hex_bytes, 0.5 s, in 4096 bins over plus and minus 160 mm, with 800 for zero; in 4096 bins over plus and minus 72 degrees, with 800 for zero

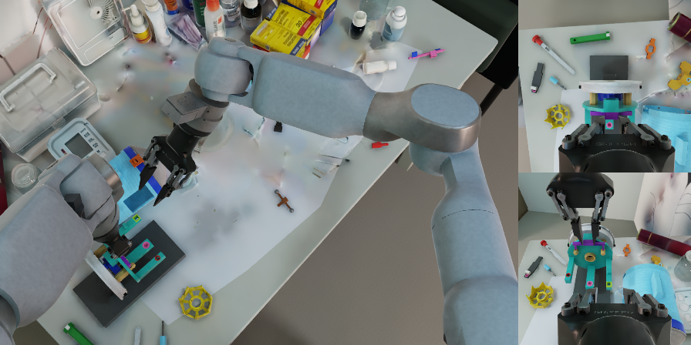R -203 1108 373, -51 72 -48, -69 0 73, 40. L -250 1101 269, -2 100 -1, -69 -1 73, 22. Camera 1280, 0 94 35, 100 0 0

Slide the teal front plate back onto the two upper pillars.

8008008008008008009AB7FD80A83E800800800FFF
